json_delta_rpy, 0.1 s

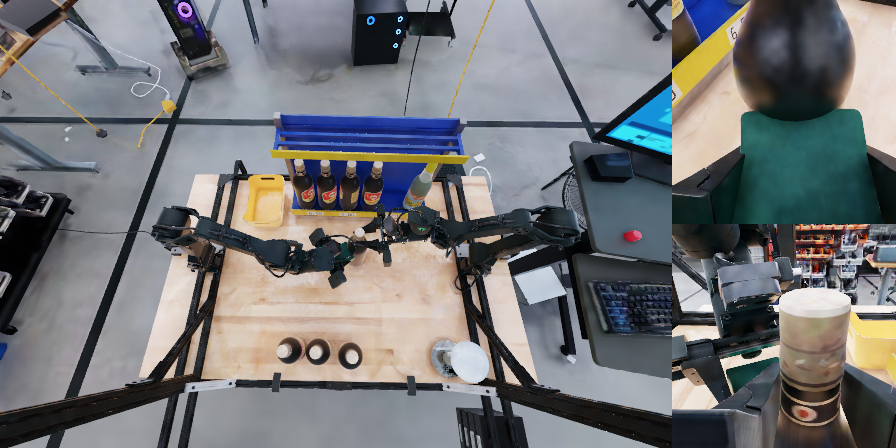R 32 -52 201, -6 98 -16, 100 7 1, 28. L 7 -12 124, 37 -71 -60, -90 -44 -2, 51. Camera -252 7 929, 41 1 -91, 2 -100 0

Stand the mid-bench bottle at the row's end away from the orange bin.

{"right": {"position": {"x": -0.3, "y": -0.5, "z": -2.7}, "rotation": {"roll": -0.7, "pitch": 0.4, "yaw": 0.4}, "grip": 0.00}, "left": {"position": {"x": 0.2, "y": -0.2, "z": -19.3}, "grip": 0.11}}
